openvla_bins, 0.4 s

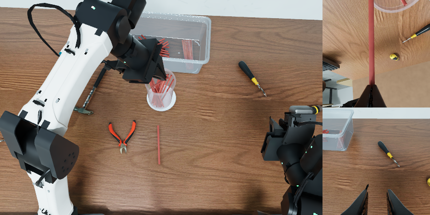R 274 38 669, 0 -61 79, 100 0 1, 20. L 2 -75 689, 58 39 71, 32 -92 24, 2. Camera 858, 0 -40 -91

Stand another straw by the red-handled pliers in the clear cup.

128 128 128 128 128 128 53 134 105 141 96 143 93 0
